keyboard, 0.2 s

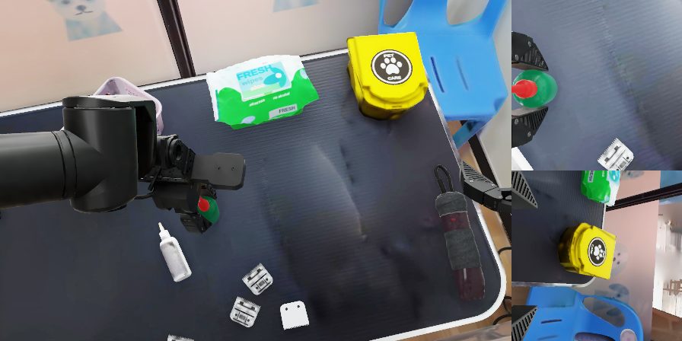R 373 641 259, -28 60 75, 93 -1 36, 108. L -93 770 194, 18 98 -2, -14 0 -99, 45. Camera 815, 0 94 33, 100 0 0

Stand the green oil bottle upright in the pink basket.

L> a1 r6 w1 x45
